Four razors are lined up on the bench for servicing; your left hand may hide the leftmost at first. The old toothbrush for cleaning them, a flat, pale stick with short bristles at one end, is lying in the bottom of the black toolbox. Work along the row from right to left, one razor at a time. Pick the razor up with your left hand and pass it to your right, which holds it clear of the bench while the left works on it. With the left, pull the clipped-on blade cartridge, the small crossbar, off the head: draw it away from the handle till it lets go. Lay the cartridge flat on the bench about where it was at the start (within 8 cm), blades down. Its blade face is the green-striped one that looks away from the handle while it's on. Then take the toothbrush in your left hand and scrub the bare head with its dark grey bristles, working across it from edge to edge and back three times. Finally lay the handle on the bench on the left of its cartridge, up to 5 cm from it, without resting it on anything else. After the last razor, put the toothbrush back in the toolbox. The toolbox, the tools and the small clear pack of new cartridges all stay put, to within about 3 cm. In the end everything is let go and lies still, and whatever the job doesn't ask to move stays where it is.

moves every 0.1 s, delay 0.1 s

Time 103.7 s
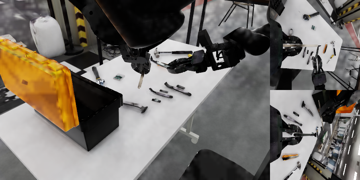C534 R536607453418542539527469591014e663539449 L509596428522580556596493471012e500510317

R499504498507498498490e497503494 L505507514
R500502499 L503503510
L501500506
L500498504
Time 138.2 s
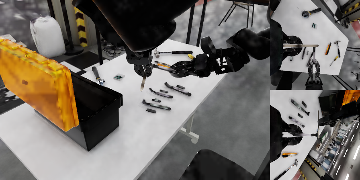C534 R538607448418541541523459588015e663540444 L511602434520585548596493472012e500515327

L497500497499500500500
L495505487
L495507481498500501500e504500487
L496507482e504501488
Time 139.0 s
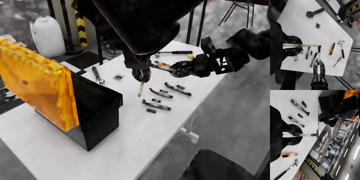C534 R538607448418541541523459588015e663540444 L509605428519587545596493472012e501516325

L503489520
L503490519500500501500
L500493513499500501500
L499497503
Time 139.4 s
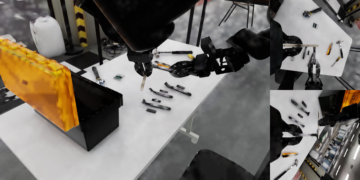C534 R538607448418541541523459588015e663540444 L511602434518588543596494472012e500517331

L497500496499500500500
L495505486
L495508482498500500500
L496507483
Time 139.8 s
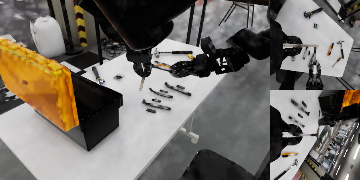C534 R538607448418541541523459588015e663540444 L509603431518589542596494473012e500516331

L499504489499501500500
L501500498499501501500
L503497506
L505492515499501500500
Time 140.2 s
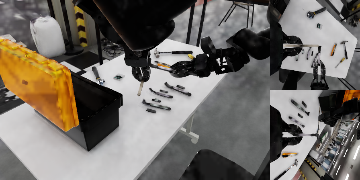C534 R538607448418541541523459588015e663540444 L509605428517590540596494473012e500516329

L505490519
L503490518499500500500
L501493513
L498497503
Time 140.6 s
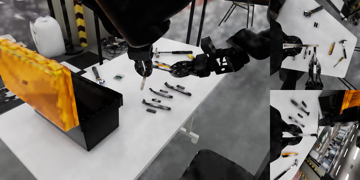C534 R538607448418541541523459588015e663540444 L511602434518591538596493472012e500517335

L496501494
L496500491
L499497492
L498493489500498501500
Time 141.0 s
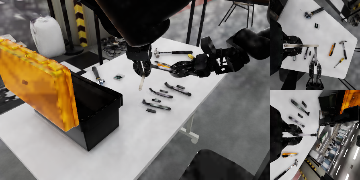C534 R538607448418541541523459588015e663540444 L510602432517591538596494472012e500517334

L495491484501495501500e505501479
L495492486504482503500e520517471
L495495490507469506500
L503498494509462505500
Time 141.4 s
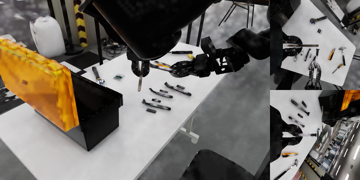C534 R538607448418541541523459588015e663540444 L506599427504590543600500491012e505521326

L503499497510458505500
L504500498508467503500
L506501497505479501500
L501499499503490501500
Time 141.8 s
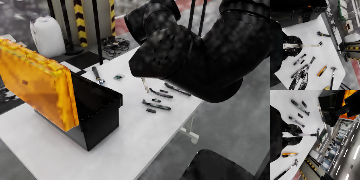C534 R538607448418541541523459588015e663540444 L506599426473584547591506540012e526535319

L502499500502497500500
L498498501
L499498501
L499498501
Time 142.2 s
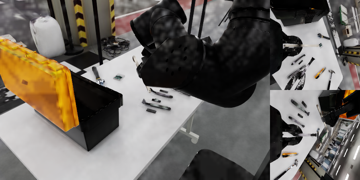C534 R538607448418541541523459588015e663540444 L507599426470583548589506546012e530537318

L499498501
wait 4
L498499501e500500501
L492494506502500501500e501502503
L484488512504500503500e504504506
L476483515505500504500e507506508
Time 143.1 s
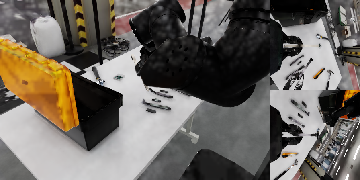C534 R538607448418541541523459588015e663540444 L504597428469581549589506546012e530538319

L470479514506499505500e510508510
L463476511506497506500e512508510
L458476505505496505500e513509512
L453476498505494505500e515509513
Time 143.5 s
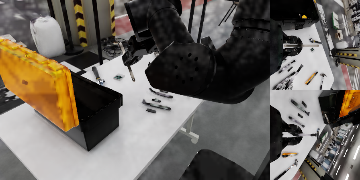C534 R538607448418541541523459588015e663540444 L490588433461574555587510548012e534541323

L450477488504492504500e517509513
L452481477502490502500e517509514
L453485467501488501500e517508514
L458490460501486499500e518507513
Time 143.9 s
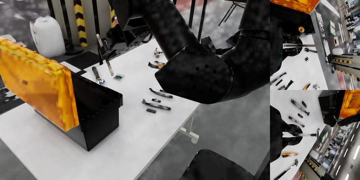C534 R538607448418541541523459588015e663540444 L470579426451569553580512559012e541544329

L465495454501485497500e518506513
L472499450500486496500e517505512
L479502450500486495500e516504510
L487504455501487495500e514503509
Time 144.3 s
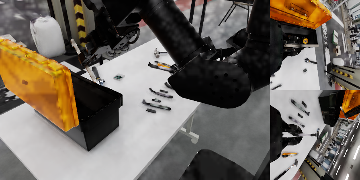C534 R538607448418541541523459588015e663540444 L455577407444571542567510574012e547547334

L492504461501489496500e512503507
L497505470500492496500e509502505
L499503483500495497500e505501504
L500501495e502500501
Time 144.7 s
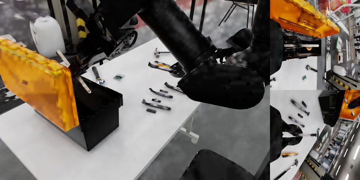C534 R538607448418541541523459588015e663540444 L452579392442574534556506583012e551548337

hold
hold
hold
hold
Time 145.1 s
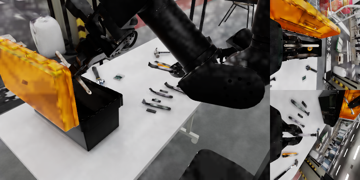C534 R538607448418541541523459588015e663540444 L452579392442574534555505583012e552548337

R496502491497500499490 L500500500500500500490
R493504481495499499490
R486508460490498497490
R481514445485497494490
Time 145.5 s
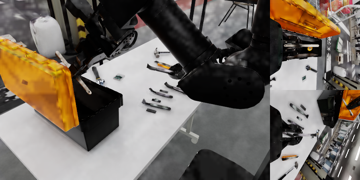C534 R536609443419544538522463590015e661541442 L452579392442574534555505583012e551548338

R477514436483496494490 L499507500499500499490
R477514436483497494490 L498513501498500498490
R478517437484497494490 L496528504496500494490
R478518439484497494490 L494540507495501491490e480497505
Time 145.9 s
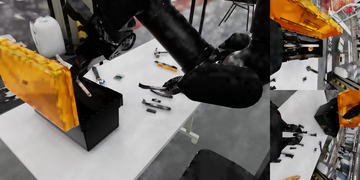C534 R527614417422558521515485598015e652545432 L451583392444577532555506583012e550548338

R486525458489497495490 L493546507494500490490e476496507
R491530475494498497490 L493547503493500490490
R499532491e481504505 L500547502493500489490
R501526497e484503510 L504547497492500488490
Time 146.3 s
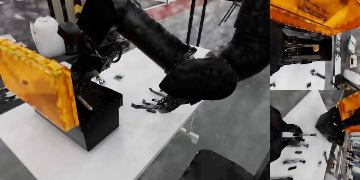C534 R521624401424565510512499599015e642547425 L449601393456586525556505583012e541546342

R501517502 L508547494490500486490
R502511501 L509546492489499485490
R501505499500500500514 L507540495489499485490
R501503499500500500510e494501510 L504535496490499484490
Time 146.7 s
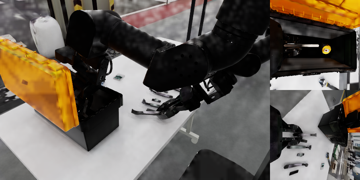C534 R521630401425565510512498599015e638548428 L452620391474596511556505583012e531542349

R501503499500500499508e494501512 L500524498493500490490e468480517
R501503502 L498515500497500495490
R502502501 L500510499
R503503501 L500506500
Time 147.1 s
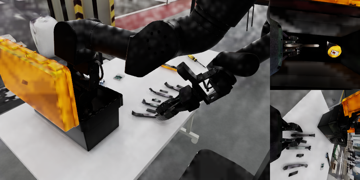C534 R520629401424565510512499599023e637548430 L452629390487599503556505583012e520536355

R502503501e496501510 L501504501500501500515
R502502500e495501511 L502503501500501500515
L501502500500500500512
L501501500500500500505
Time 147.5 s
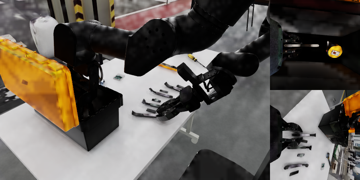C534 R521630401425565510512498599024e636548432 L452631390487599503556505583023e519535356

hold
L502501500
hold
Le497498498
